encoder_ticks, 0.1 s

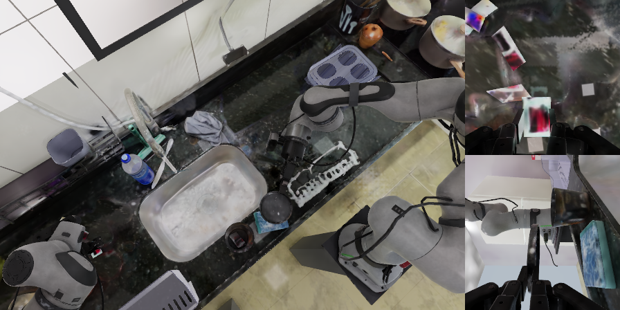R joints 99 -69 -122 -129 1 98 -39, 299 -196 124, -56 82 -3, 2 -3 -100, 10. L joints 6 17 4 -135 -9 158 25, 530 407 66, 11 -3 -99, -12 -99 2, 32. Camera 254 44 1027, 25 -19 -95, -61 -80 0
3178,1259,656,586,2060,3160,1609,10,2121,2240,2092,510,1941,3842,2327,32

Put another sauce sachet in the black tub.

3178,1259,656,586,2060,3160,1609,0,2073,2184,2106,448,1986,3846,2245,0
